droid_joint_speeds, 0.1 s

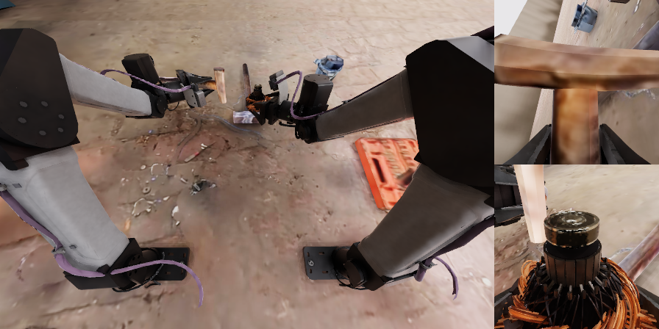R joints 11 122 56 47 -42 2, 470 -39 92, 55 80 -25, 76 -60 -26, 73. L joints 3 132 76 38 63 86, 533 126 114, 47 -87 -14, -37 -5 -93, 30. Camera 97 -1 448, 38 -1 -92, -1 -100 0

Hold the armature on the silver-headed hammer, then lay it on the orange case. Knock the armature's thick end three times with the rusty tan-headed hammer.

[0.01, 0.30, 0.33, 0.23, -0.32, -0.20, 0.64, 0.00, 0.02, 0.00, 0.05, 0.02, -0.05, 1.00]
